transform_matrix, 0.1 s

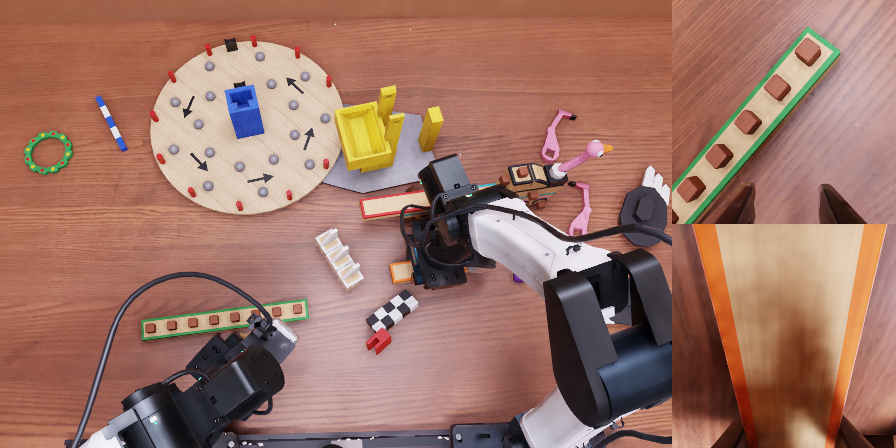R 270 -120 18, -4 26 -97, -99 -15 1, 31. L 143 127 87, 51 -20 -83, -66 -72 -23, 27. Camera 48 24 895, 32 -2 -95, -3 -100 1
right matrix: 0.143 -0.989 -0.045 0.270 -0.955 -0.150 0.256 -0.120 -0.260 0.006 -0.966 0.018; gripper: 0.031
left matrix: 0.551 -0.658 0.513 0.143 -0.667 -0.717 -0.203 0.127 0.501 -0.230 -0.834 0.087; gripper: 0.027

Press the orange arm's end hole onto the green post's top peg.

right matrix: 0.149 -0.988 -0.041 0.271 -0.954 -0.154 0.258 -0.120 -0.261 0.000 -0.965 0.021; gripper: 0.000
left matrix: 0.547 -0.663 0.511 0.144 -0.668 -0.713 -0.211 0.125 0.505 -0.226 -0.833 0.090
